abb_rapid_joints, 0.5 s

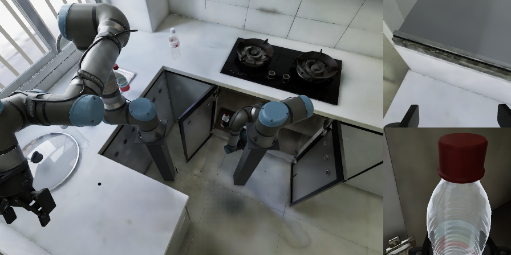R joints -65 -235 -39 70 98 -5, 491 -180 152, 77 51 -38, 56 -83 3, 55. L joints 90 -77 -100 -59 91 0, -530 435 1175, -57 0 -82, 0 100 0, 87. Camera -563 1 1723, 52 7 -85, 7 -100 -4
T_ROB_R: MoveAbsJ [-65.1,-235.1,-38.7,69.8,98.2,-5.4], vmax, fine, tool0;
T_ROB_R: g_MoveTo 54.7;
T_ROB_L: MoveAbsJ [90.0,-77.0,-100.2,-59.1,90.7,0.0], vmax, fine, tool0;
T_ROB_L: g_MoveTo 87.1;

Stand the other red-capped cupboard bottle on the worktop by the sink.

T_ROB_R: MoveAbsJ [-43.5,-229.9,-59.1,76.0,63.1,16.8], vmax, fine, tool0;
T_ROB_R: g_MoveTo 14.0;
T_ROB_L: g_MoveTo 87.2;
